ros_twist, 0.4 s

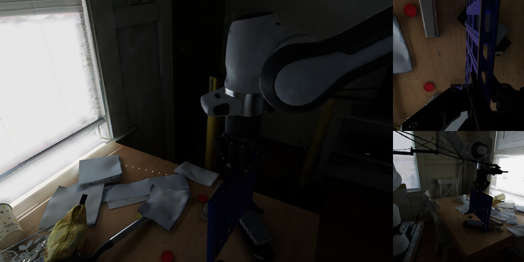R 526 193 246, -4 2 -100, -98 -19 4, 18. Camera 286 593 643, 59 -62 -52, -72 -69 2

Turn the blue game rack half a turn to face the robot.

twist: {linear: {x: -0.001, y: 0.000, z: -0.025}, angular: {x: -0.01, y: 0.00, z: 0.00}}
gripper: {position: 0.000}
